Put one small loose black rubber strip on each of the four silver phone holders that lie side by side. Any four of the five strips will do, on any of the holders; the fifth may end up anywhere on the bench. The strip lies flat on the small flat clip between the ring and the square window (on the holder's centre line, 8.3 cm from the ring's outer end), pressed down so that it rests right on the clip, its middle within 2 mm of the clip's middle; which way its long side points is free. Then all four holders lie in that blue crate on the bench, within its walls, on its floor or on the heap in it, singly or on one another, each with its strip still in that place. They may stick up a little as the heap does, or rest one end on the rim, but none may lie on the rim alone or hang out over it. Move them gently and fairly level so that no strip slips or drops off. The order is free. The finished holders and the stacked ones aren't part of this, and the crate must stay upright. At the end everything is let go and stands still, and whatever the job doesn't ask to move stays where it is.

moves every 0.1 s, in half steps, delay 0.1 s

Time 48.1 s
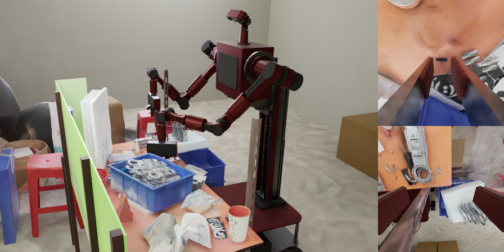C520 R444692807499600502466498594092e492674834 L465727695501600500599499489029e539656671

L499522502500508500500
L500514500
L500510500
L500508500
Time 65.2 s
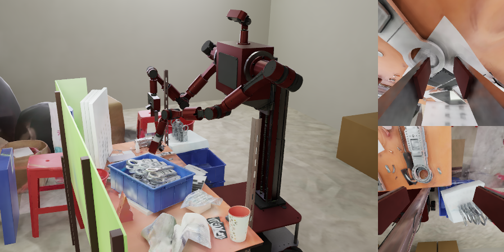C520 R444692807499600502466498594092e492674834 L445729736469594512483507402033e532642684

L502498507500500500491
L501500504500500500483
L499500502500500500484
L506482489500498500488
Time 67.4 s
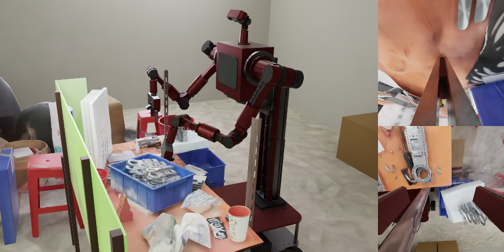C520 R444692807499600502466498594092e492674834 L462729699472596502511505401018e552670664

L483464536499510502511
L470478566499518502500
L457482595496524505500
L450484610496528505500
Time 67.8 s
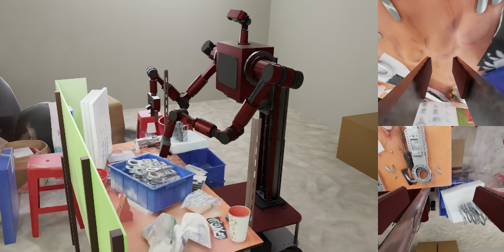C520 R444692807499600502466498594092e492674834 L458723708470595503502504400030e547665668

L448482615496530505500
L447482611495530507500
L459486591496524505500
L466486571497518503500
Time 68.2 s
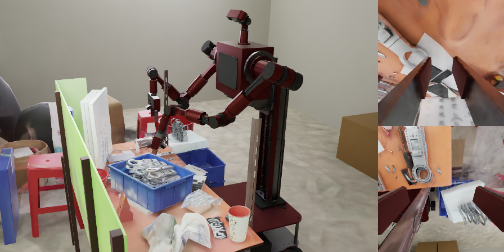C520 R444692807499600502466498594092e492674834 L448721731468595507481500402030e536650680

L483498536499508502500
L494508511
L500512500
hold
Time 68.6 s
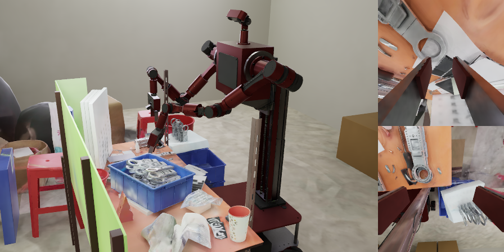C520 R444692807499600502466498594092e492674834 L445722737468594508475499403030e532640686

hold
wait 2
L500508500
L500514500
L500518500
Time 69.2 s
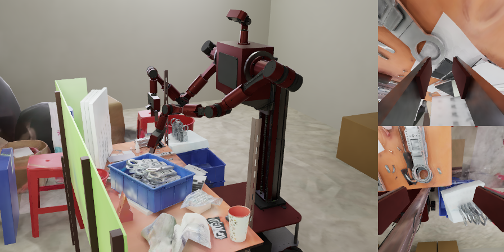C520 R444692807499600502466498594092e492674834 L445724737468594508475500403030e532640687

L499518502
L499516502
L500516500
L500512500
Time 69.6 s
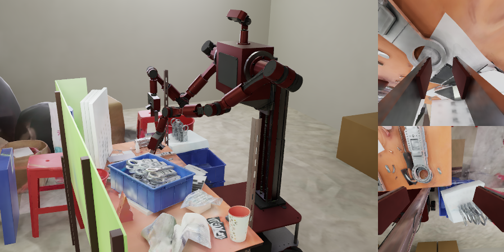C520 R444692807499600502466498594092e492674834 L445727738468594508475500403030e531638688

L500510500
L499506502
L500504500
hold
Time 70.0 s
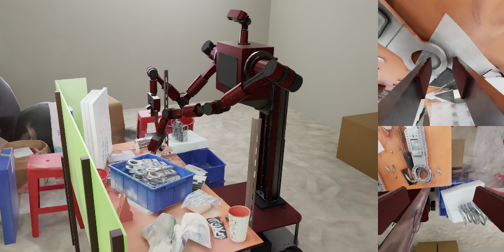C520 R444692807499600502466498594092e492674834 L445729738468594508475500403030e531637688

hold
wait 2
L500502500500498500491
L500502500499498502491
L500502500500500500484
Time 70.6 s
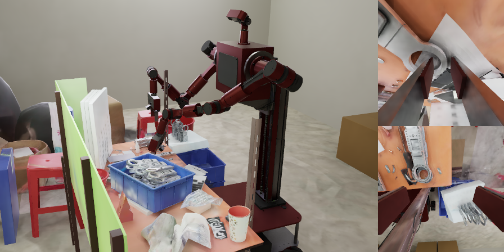C520 R444692807499600502466498594092e492674834 L445729738467594508476500403024e531637688

L500502500500500500485e499494504
L498500499500500500490
L500502500500500500492
L500500500500500500492
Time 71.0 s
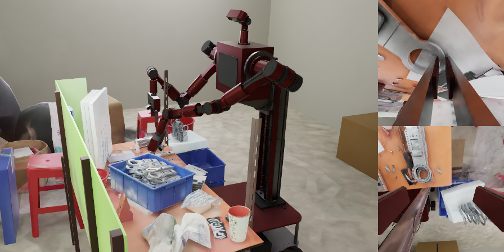C520 R444692807499600502466498594092e492674834 L444729738467594508476500403009e531636689

L499500502500500500495
L500494500
L500486500
L500480500
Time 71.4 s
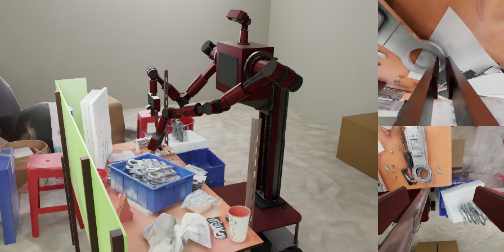C520 R444692807499600502466498594092e492674834 L444728738467594508476500403009e531637689

L500474500
L500484500
L500496500
hold
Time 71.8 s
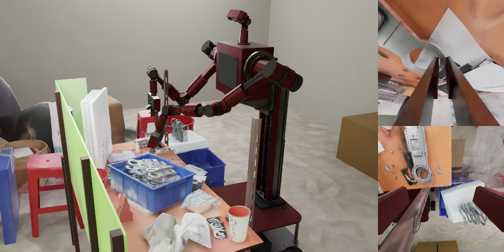C520 R444692807499600502466498594092e492674834 L444724738467594508476500403009e532641687

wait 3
L511500476500496500492
L521500454499490497492
L537510420498484495492
L543506403498480495492
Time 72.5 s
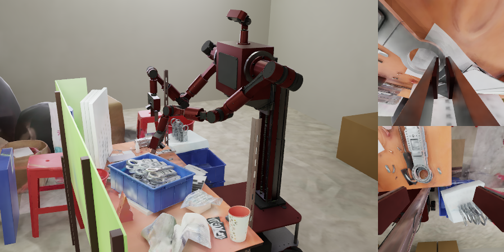C520 R444692807499600502466498594092e492674834 L447723732468594506480500402009e536648682

L549510392498476495492
L547508394498476495492e556568456
L545508397498478495492e553558464
L543508405499480497492
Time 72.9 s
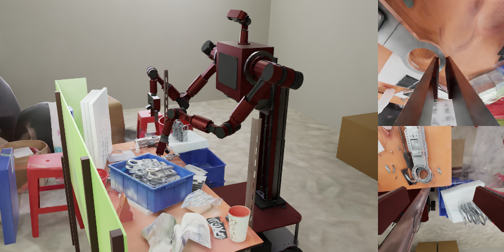C520 R444692807499600502466498594092e492674834 L458724708471596499499498400009e547663671

L529520438498488499492
L515534469498494499492
L506526489
L501516496
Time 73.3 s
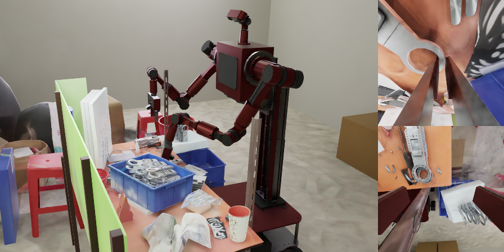C520 R444692807499600502466498594092e492674834 L462728699471596496505497400009e552669667

L498506499
hold
hold
hold
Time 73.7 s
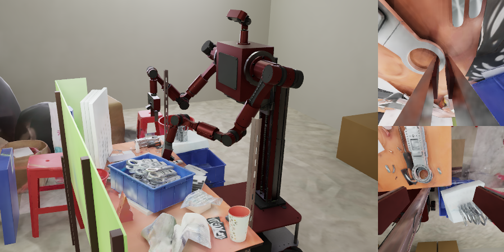C520 R444692807499600502466498594092e492674834 L462729699471596496505497400009e552669667

L502494501500500500515
L504490501500500500515
L505474498503492499506
L506458494505486498500
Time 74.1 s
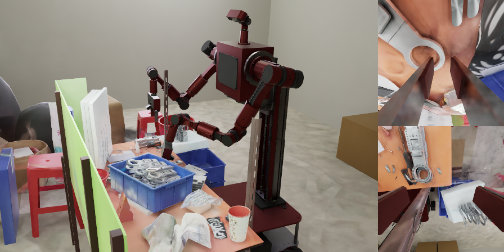C520 R444692807499600502466498594092e492674834 L462727698472596496507498400024e553670668

L524472487512462496500
L539492480517438493500
L554502475521422488500
L561500471521412488500
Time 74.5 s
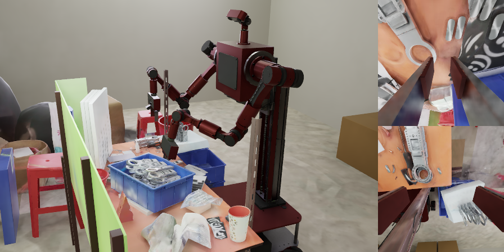C520 R444692807499600502466498594092e492674834 L468723695476597496540506409024e557670672

L563500472519408488500
L563500472519408488500e538502541
L563498472515408488500e534500540
L564500470513408488500
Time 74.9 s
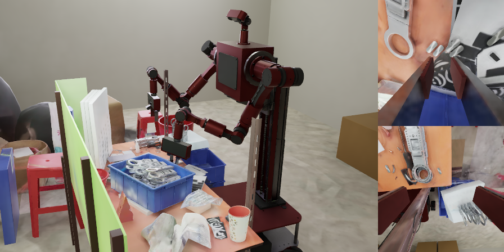C520 R444692807499600502466498594092e492674834 L481723689487599497590511457024e565671682

L563500472511408487500
L563500472509408486500
L551500478506426489500
L540500484503444491500
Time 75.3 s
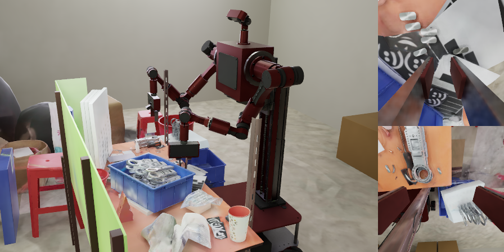C520 R444692807499600502466498594092e492674834 L494722682497600499597503524024e571669692

L520508492502472494500e506500502
L505516498501494498500e505510487
L501510498
hold
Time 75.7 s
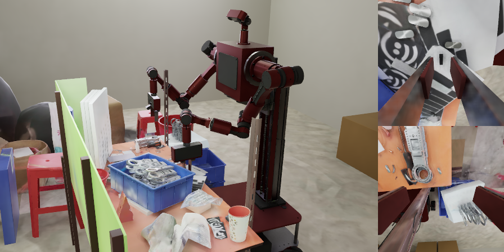C520 R444692807499600502466498594092e492674834 L498724680501600499591499542024e572668694

hold
hold
L498514499500500500494
L496526499500500500494
L497522501
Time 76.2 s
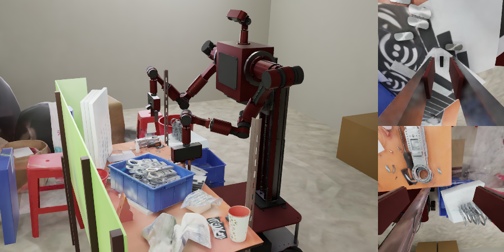C520 R444692807499600502466498594092e492674834 L498726681501600499591499541020e572668693

L500514500
L500510500
L500508500
L500506500
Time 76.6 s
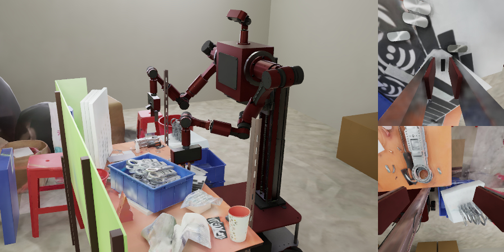C520 R444692807499600502466498594092e492674834 L497728680501600499591500541020e573669693

L500506500
L498506499
L498506499
L498506499
L498506499
L497506501
L497506501
L498506499
L498506499
L498506499
L498506499
L497506501
L500506500
L498506499
L497506501
L500504500500498500494
L498500499500498500494
L498502499500500500490
L498500499500498500491
L500496500500498500493
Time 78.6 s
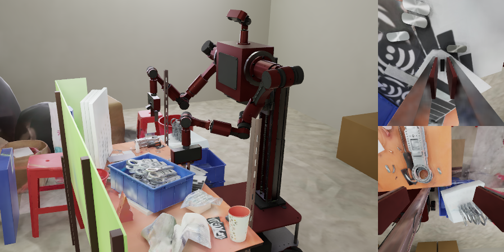C520 R444692807499600502466498594092e492674834 L497728681501600500591499541010e573669693

L502496501500498500495
hold
hold
hold
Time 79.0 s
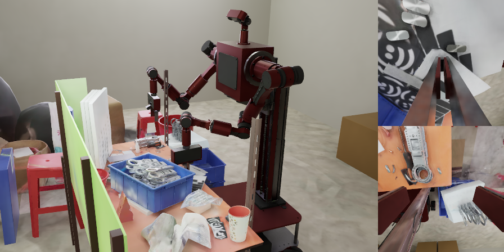C520 R444692807499600502466498594092e492674834 L498728681501600500591499542005e572668693

L500500500500500500504
L500480500
L500460500
L483462524500496500500
L467470545500492500500
L446480574499486502500e459470515
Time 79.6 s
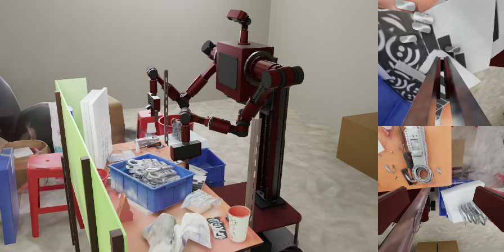C520 R444692807499600502466498594092e492674834 L495722685502600500589499545005e569665695

L433488593499482502500e447464511
Re500500500 L458494557500492500500e463482495
Re500500500 L488496517e485504482
Re500500500 Le496514475
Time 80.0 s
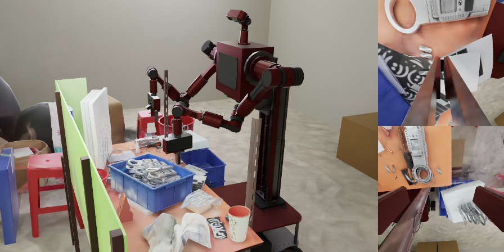C520 R444692807499600502466498594092e492674834 L486720697500600500586500552005e562661697

L469498540500492500500
Re500500500 L469498540500492500500e469482497
Re500500500 L485494518e485500484
L469498540500492500500
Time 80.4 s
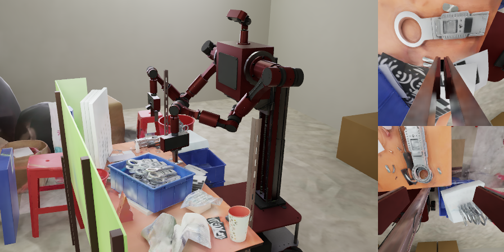C520 R444692807499600502466498594092e492674834 L482720702500600500584500555005e557659694

Re500500500 L470498542500492500500e467478497
Re500500500 L485492518e482498485
Re500500500 Le494510476
L484500522500496500500
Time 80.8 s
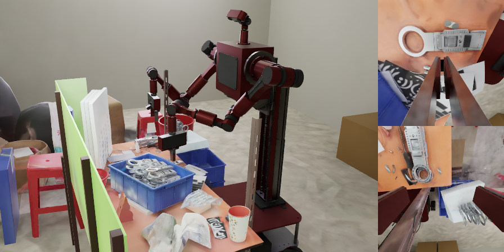C520 R444692807499600502466498594092e492674834 L478720707501600499582500558005e553658692

Re500500500 L484498522e477486494
L476494532500494500500
L481506523
L490512509
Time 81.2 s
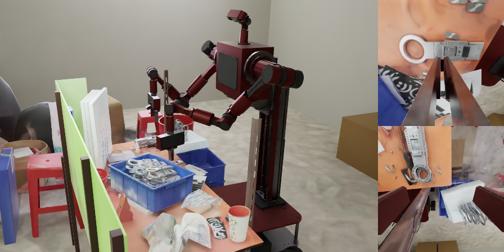C520 R444692807499600502466498594092e492674834 L474719713501600499579500561005e549656691

L500508500
hold
hold
hold
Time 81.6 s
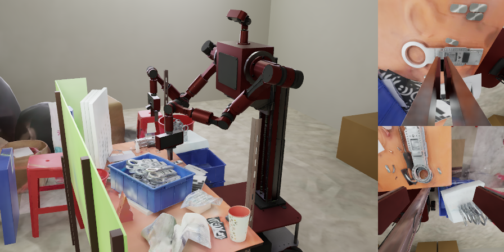C520 R444692807499600502466498594092e492674834 L474720713501600499579500561005e548655691

L499510502
L499520504
L499526502
L500526500
L500522500
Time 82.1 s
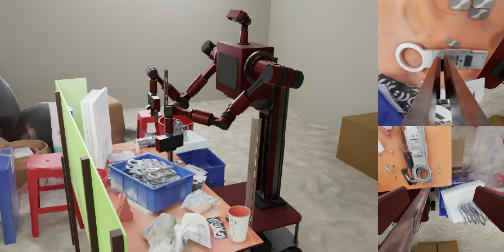C520 R444692807499600502466498594092e492674834 L474725713501600499579500561005e548655690

L500516500e495506483
L498512499e495506483
L499510497
L500506500
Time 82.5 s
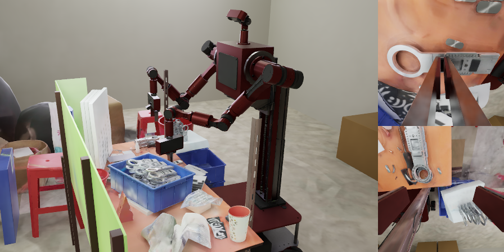C520 R444692807499600502466498594092e492674834 L474728713501600499579500561005e548656688

L500506500
hold
hold
hold
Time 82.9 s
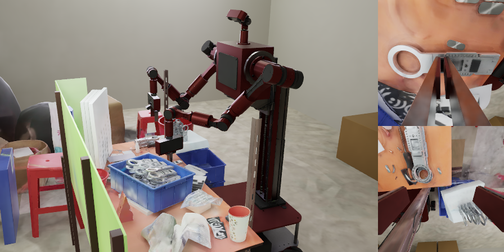C520 R444692807499600502466498594092e492674834 L474728713500600499579500561005e547656688

hold
L500498500500502500514
L500496500500502500512
L500486500
L500472500
L500480500
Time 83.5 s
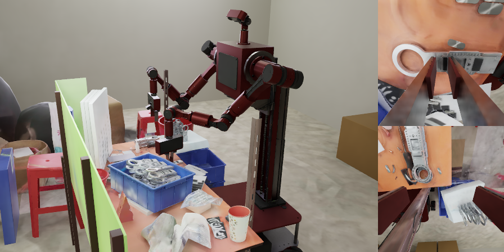C520 R444692807499600502466498594092e492674834 L474727713500600499579500561017e547656688

L500494500
L500500500
hold
L503502503500500500484
